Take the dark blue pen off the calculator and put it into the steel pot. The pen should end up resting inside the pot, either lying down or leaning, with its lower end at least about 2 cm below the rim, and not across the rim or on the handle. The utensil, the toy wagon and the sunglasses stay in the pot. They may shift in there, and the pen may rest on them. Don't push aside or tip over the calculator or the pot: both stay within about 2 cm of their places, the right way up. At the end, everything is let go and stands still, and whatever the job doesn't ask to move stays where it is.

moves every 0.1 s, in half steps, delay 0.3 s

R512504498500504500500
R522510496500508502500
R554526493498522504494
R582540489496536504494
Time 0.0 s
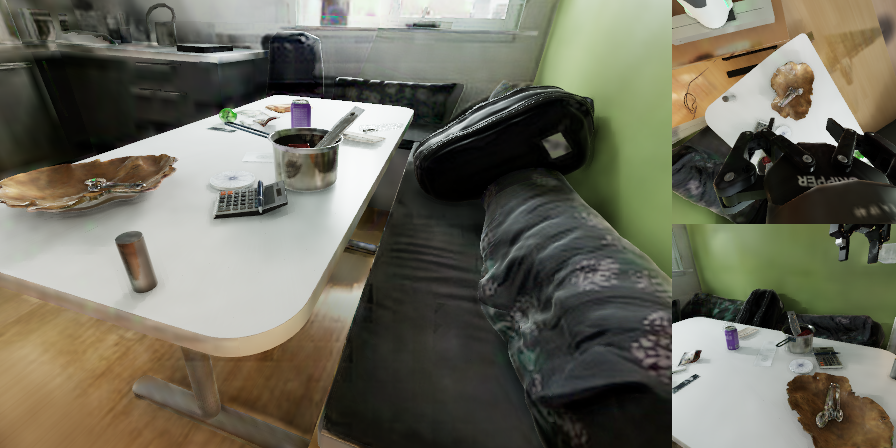C531 R395475392484599499443491582088e357396283

R608558486496552508488
R622572486496564510492
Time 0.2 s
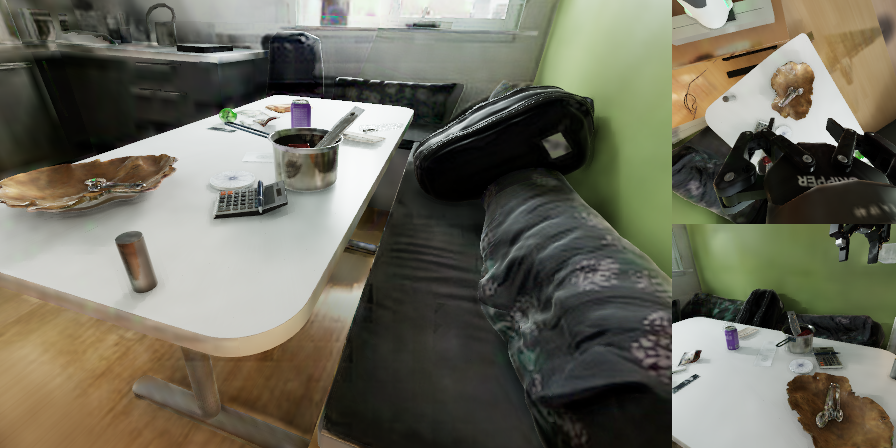C531 R397476392483599499445491583086e358396284

R620580486496572512487
R612582490498576514493
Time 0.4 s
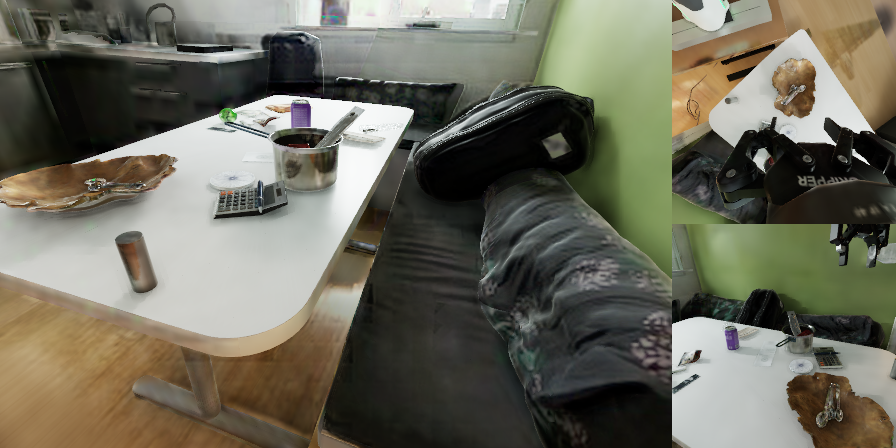C531 R404479391482598500455492589079e360396285

R602582491500580516487
R594580493502582516492
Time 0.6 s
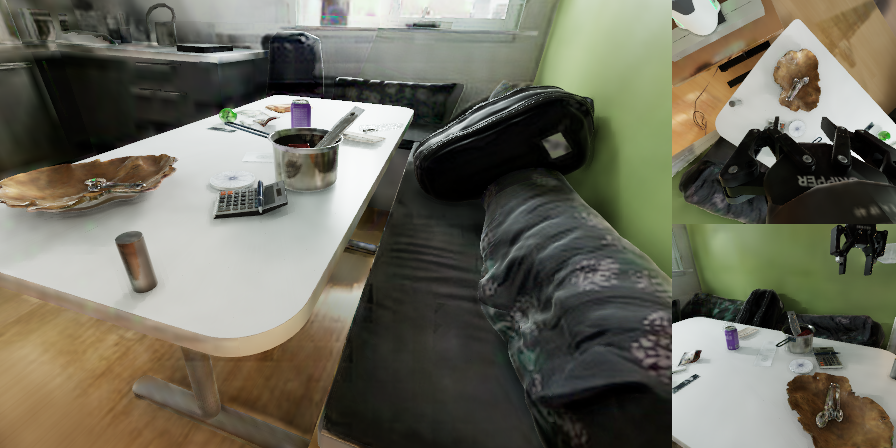C531 R414485389481598501471493595071e363397288

R590582493504582516487
R586582493504582516493
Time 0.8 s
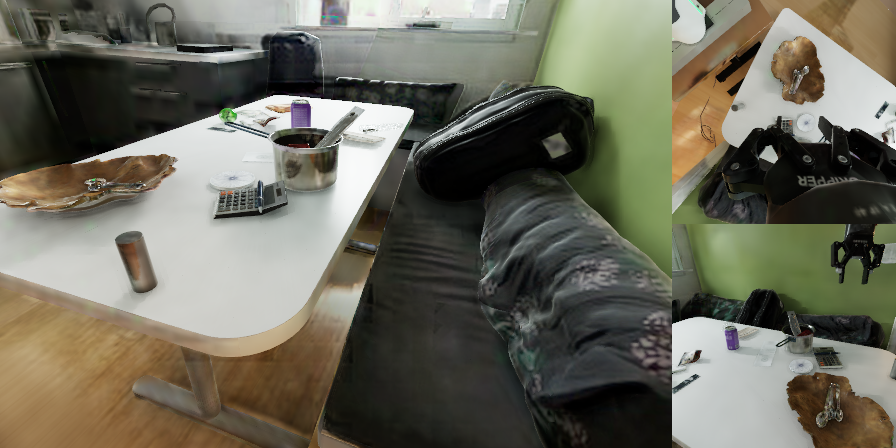C531 R423491388478597505490493599064e367397291

R582586493506584514488
R580590493506584514493
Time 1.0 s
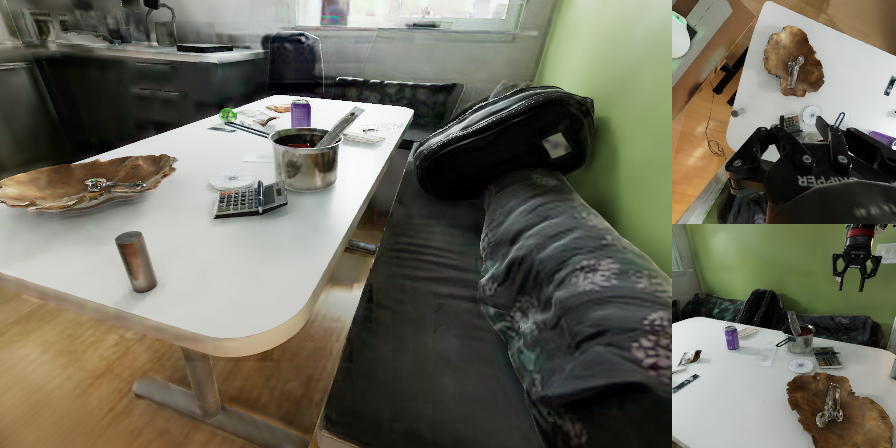C531 R430497387476597510510493599056e371398293

R576594493508584514489
R574598493508584514493
